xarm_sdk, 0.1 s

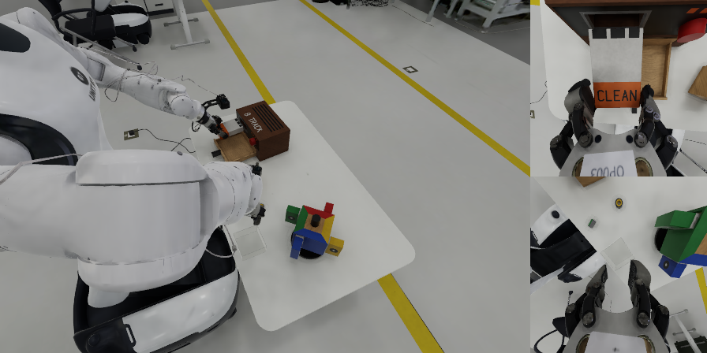R 390 -182 187, 18 25 -95, 82 -57 0, 38. L 440 313 102, 57 5 -82, 10 -100 0, 79. Camera 281 -559 865, 24 57 -78, 92 -39 0
right.set_servo_cartesian([390.2, -181.5, 187.5, 179.8, -18.1, 55.2])
right.set_gripper_position(270)
left.set_servo_cartesian([439.8, 312.7, 101.8, 179.9, -35.1, 5.7])
left.set_gripper_position(559)

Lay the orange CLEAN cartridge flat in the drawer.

right.set_gripper_position(268)
left.set_servo_cartesian([419.9, 292.3, 98.7, 179.8, -35.0, 5.4])
left.set_gripper_position(448)
